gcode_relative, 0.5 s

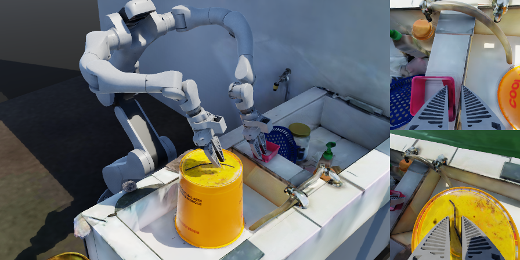R 620 -88 168, 31 25 -92, 38 -92 -12, 26. L 604 198 49, 23 23 -94, 18 -96 -20, 27. Camera 1535 -1038 1218, -61 55 -56, 67 74 0

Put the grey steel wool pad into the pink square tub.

T1 G91 G1 X-32.9 Y-29.3 Z36.0 A-0.4 B-1.6 C1.4 S36.7
T2 G91 G1 X-4.4 Y5.7 Z32.1 A0.0 B0.0 C0.0 S28.4
